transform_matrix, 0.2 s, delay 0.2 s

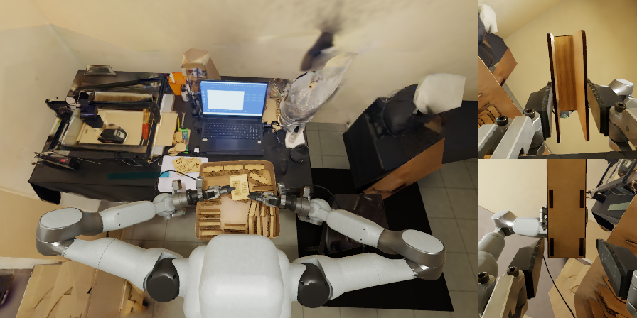R 294 -40 243, 13 99 7, 47 0 -88, 50. L 319 30 260, 22 -97 12, -47 1 88, 29. Camera 71 13 1158, 39 0 -92, 3 -100 2
right matrix: 0.875 0.466 0.132 0.294 -0.147 -0.003 0.989 -0.040 0.461 -0.885 0.066 0.243; gripper: 0.050
left matrix: 0.856 -0.468 0.222 0.319 0.254 0.007 -0.967 0.030 0.451 0.884 0.125 0.260; gripper: 0.029

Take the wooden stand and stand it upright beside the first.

right matrix: 0.863 0.491 0.115 0.305 -0.104 -0.048 0.993 -0.063 0.494 -0.870 0.010 0.240; gripper: 0.052
left matrix: 0.843 -0.514 0.156 0.307 0.166 -0.027 -0.986 0.037 0.511 0.857 0.062 0.247; gripper: 0.018
